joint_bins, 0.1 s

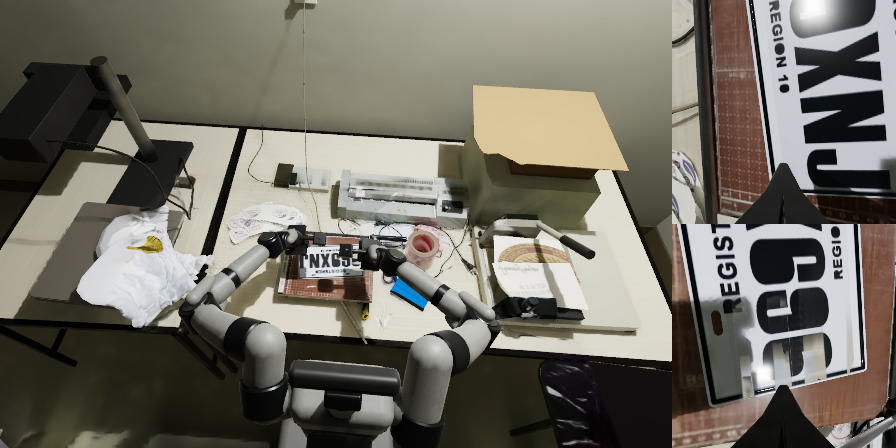R joints -40 35 -56 -103 -10 38 -46, 504 -41 107, 28 35 -90, 96 -1 29, 0. L joints -40 46 -48 -93 -8 19 -50, 543 149 107, 28 -34 -90, -95 2 -30, 0. Camera -145 13 1286, 56 3 -83, 6 -100 1

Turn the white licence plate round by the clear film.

128 128 128 128 128 128 128 0 128 128 128 128 128 128 128 0
